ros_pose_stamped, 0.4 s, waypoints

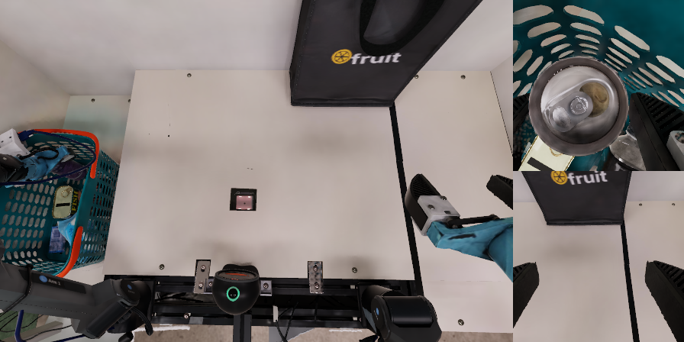R 205 -286 482, 77 0 -64, 1 -100 1, 94. L 340 591 117, 34 25 -90, 57 -82 -1, 77. Camera 118 -10 844, 28 2 -96, 1 -100 -1
right_pose: {position: {x: 0.2049, y: -0.2865, z: 0.4818}, orientation: {x: 0.906, y: 0.004, z: 0.422, w: 0.002}}
right_gripper: {position: 0.0944}
left_pose: {position: {x: 0.3403, y: 0.5911, z: 0.1167}, orientation: {x: -0.932, y: -0.289, z: -0.207, w: 0.071}}
left_gripper: {position: 0.0767}

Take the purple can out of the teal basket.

left_pose: {position: {x: 0.3446, y: 0.5931, z: 0.1201}, orientation: {x: -0.931, y: -0.288, z: -0.213, w: 0.074}}
left_gripper: {position: 0.0224}
